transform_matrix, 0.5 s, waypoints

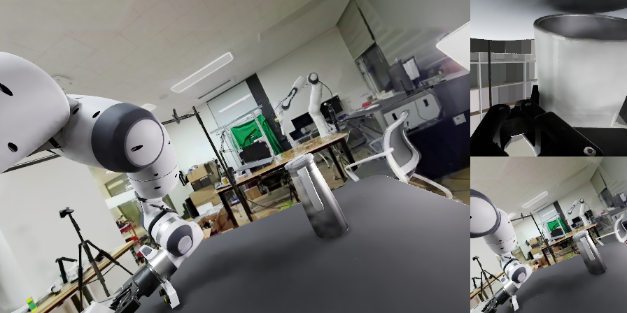R 363 302 82, -81 56 -20, -57 -82 -1, 77. Camera 87 -345 328, 94 34 0, 31 -84 -44
matrix: 0.165 -0.569 -0.805 0.363 -0.107 -0.822 0.559 0.302 -0.980 -0.006 -0.197 0.082; gripper: 0.077

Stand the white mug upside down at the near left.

matrix: 0.166 -0.577 -0.799 0.362 -0.117 -0.816 0.565 0.302 -0.979 -0.001 -0.203 0.075; gripper: 0.089
